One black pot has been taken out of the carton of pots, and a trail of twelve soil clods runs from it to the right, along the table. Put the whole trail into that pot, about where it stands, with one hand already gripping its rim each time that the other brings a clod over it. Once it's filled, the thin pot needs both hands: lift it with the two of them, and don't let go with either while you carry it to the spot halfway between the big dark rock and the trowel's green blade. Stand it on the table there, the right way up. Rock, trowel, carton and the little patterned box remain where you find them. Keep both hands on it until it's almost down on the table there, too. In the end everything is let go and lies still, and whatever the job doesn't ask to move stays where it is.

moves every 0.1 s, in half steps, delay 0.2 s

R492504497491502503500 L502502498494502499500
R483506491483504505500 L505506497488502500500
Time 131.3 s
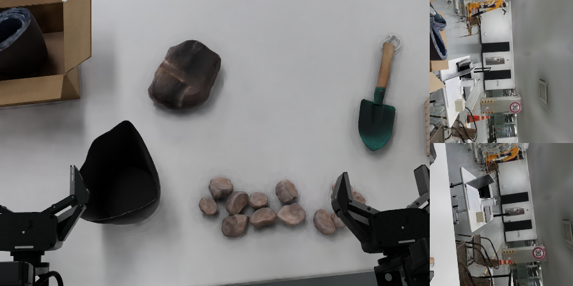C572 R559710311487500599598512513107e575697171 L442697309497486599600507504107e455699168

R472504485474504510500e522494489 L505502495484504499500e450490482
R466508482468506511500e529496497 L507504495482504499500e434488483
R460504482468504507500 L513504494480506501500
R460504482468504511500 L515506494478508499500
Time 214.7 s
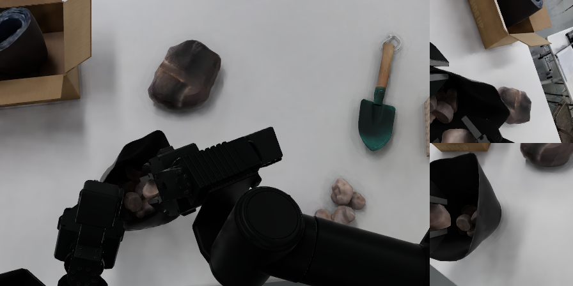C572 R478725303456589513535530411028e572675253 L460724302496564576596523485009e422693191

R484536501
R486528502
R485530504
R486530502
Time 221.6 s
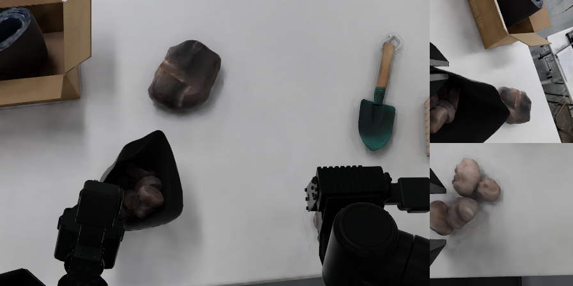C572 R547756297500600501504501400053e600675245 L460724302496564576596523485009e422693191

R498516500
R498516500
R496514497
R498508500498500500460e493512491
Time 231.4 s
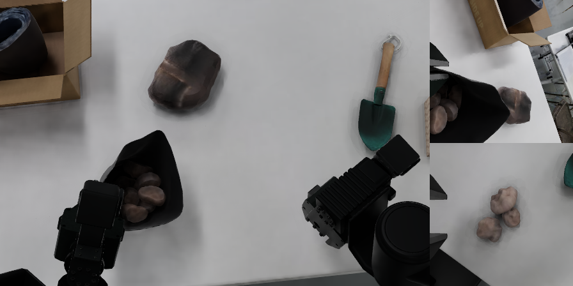C572 R545744292499600500564501423040e612661247 L460724302496564576596523485009e422693191

R506504501
R506504501
hold
hold
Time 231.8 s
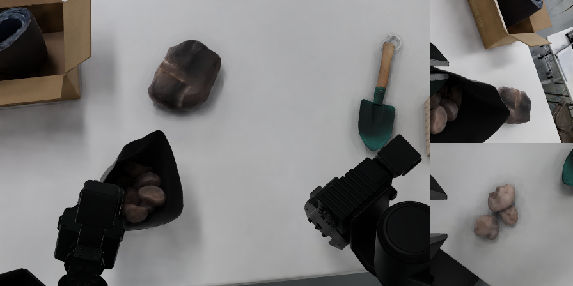C572 R546745292500600500565500424040e612661247 L460724302496564576596523485009e422693191

hold
hold
R508502503500492500510
R515502504500482500510
R526504512502474500506
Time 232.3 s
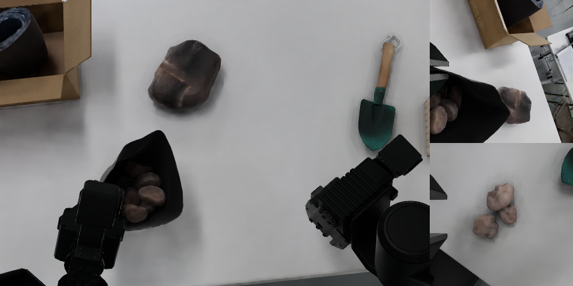C572 R546745292500600499567500426042e613660247 L460724302496564576596523485009e422693191

R530504515502468500500
R534504516500466500500
R534504518500466500500
R532506517502466498500
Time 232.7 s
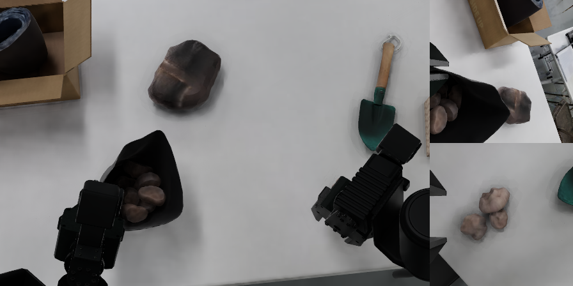C572 R552746294499600499582500443049e616657247 L460724302496564576596523485009e422693191

R530508515502466498500
R520524511500478500500
R517536511500490500500
R506532503500494500500
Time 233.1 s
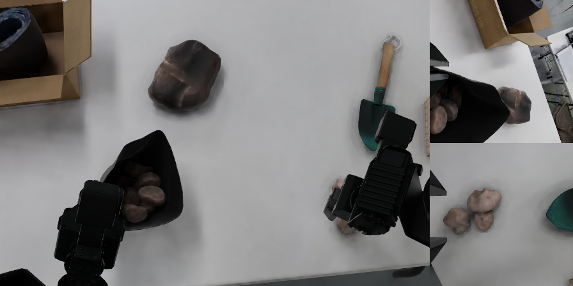C572 R557748296500600500592500462049e617654248 L460724302496564576596523485009e422693191

R500528498
R496526497
R497524495
R497520495
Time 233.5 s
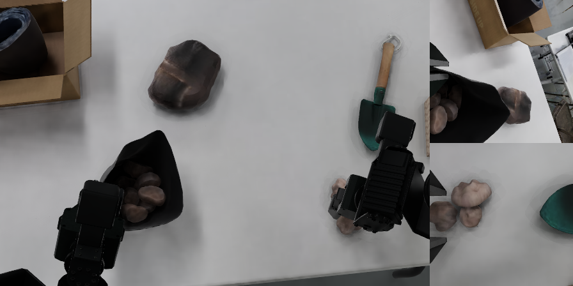C572 R559754298500600501594500465049e615656248 L460724302496564576596523485009e422693191

R496518497
R494518497
R494516497
R496516497
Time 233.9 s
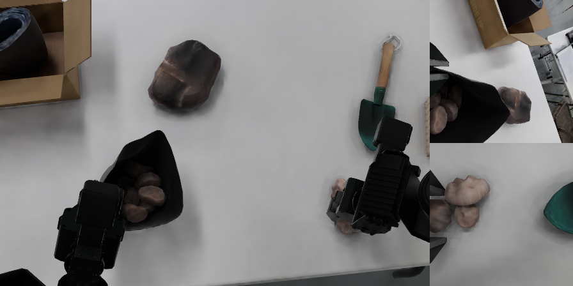C572 R559758297500600501594500465049e614657249 L460724302496564576596523485009e422693191

R496510497498498500460
R497504495498498500460
R496502497500500500460e499510494
R496502497500500500460e501510494
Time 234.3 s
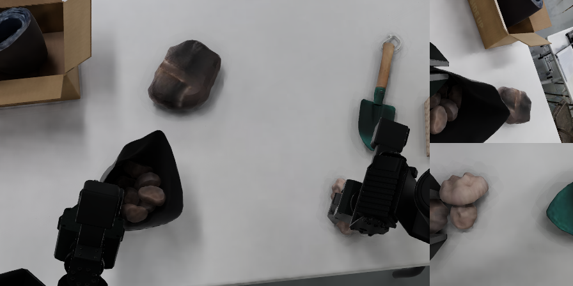C572 R559760297500600500594500466041e613658249 L460724302496564576596523485009e422693191

R495502495500500502460
R498502498
hold
hold
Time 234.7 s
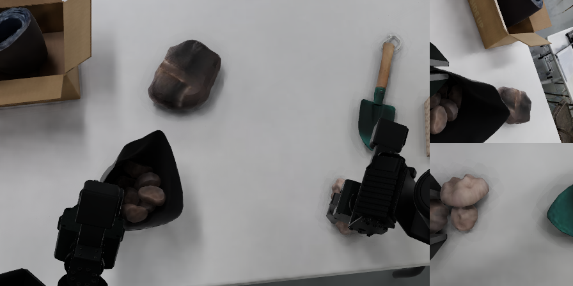C572 R559760297500600500594500466041e613659248 L460724302496564576596523485009e422693191

hold
R498478498
R500454498
R489418506501512506490
R478394513502524512490
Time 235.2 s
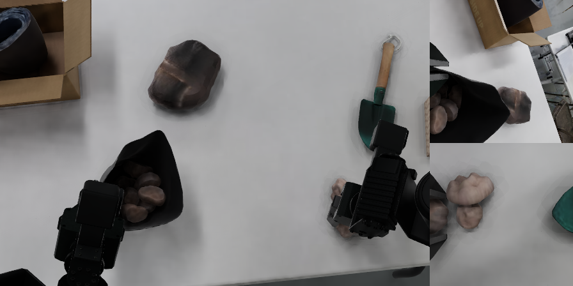C572 R559756295500600499594499466041e615657247 L460724302496564576596523485009e422693191

R457416513504524513490
R441446513502520511490
R430458505500516510490
R455474503501508506490e490516500
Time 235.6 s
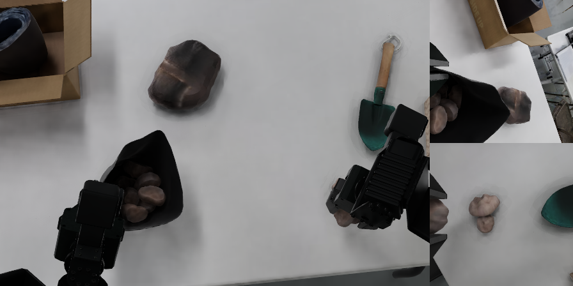C572 R553742297494600500587506452041e619654246 L460724302496564576596523485009e422693191

R455480503501508506490e486520502
R439480504501516508490
R420474504500516510490
R449482502501508508490
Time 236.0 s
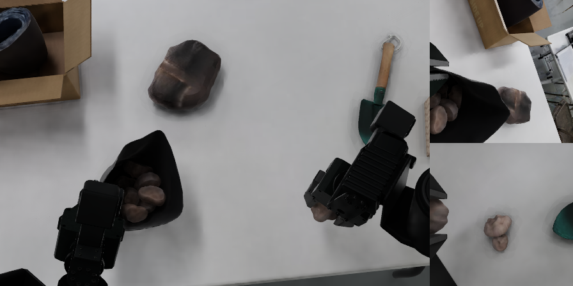C572 R541736298488599501581510442041e615657247 L460724302496564576596523485009e422693191

R451482502501508508490
R440476507501516508490
R422472504500514510490
R449482502501508506490
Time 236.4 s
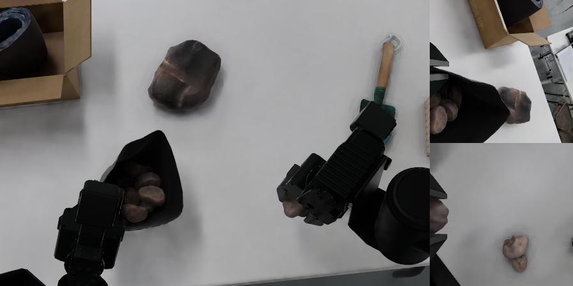C572 R530733299483599503574514435041e610660250 L460724302496564576596523485009e422693191

R451482502501510506490
R438476506501516508490
R422472504500514510490
R449480502499508506490
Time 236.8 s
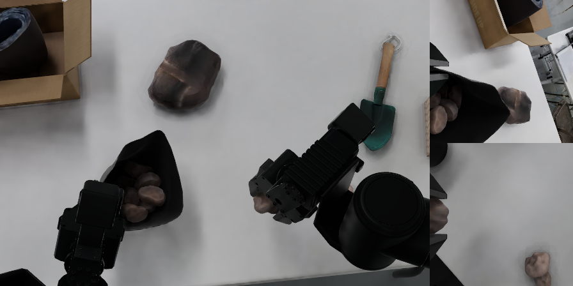C572 R521730299480598504568517429041e604662252 L460724302496564576596523485009e422693191

R451480502499510506490
R442476509501516508490
R426472504500516510490
R453482505501510506490
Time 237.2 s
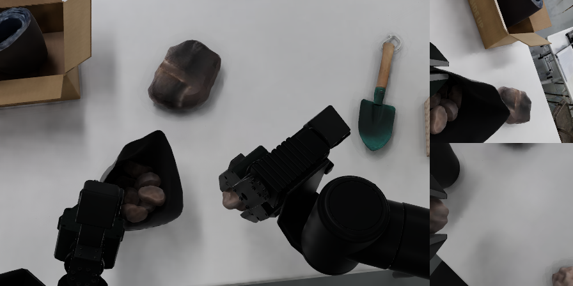C572 R509726299476597505561520423041e596664255 L460724302496564576596523485009e422693191

R452478507501510506490
R443472513501516508490
R428464509500516510490
R454476507501510506490
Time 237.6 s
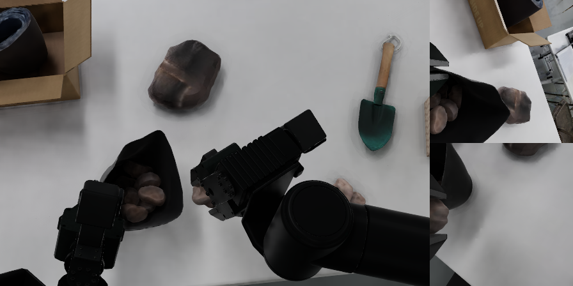C572 R498722300472596508552522418041e587666257 L460724302496564576596523485009e422693191

R451490513503510507490
R440500521501516508490
R440500511499512508490
R460528510499506504490
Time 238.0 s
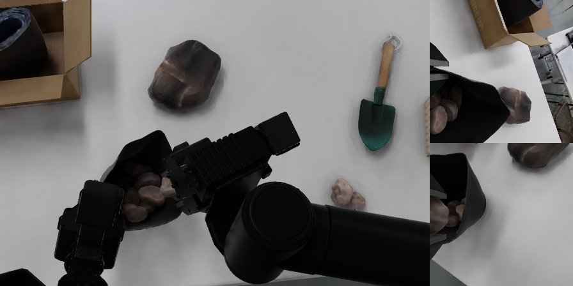C572 R485719302467594511542525413041e576668258 L460724302496564576596523485009e422693191

R472554512
R477562506
R483542503
R485534504
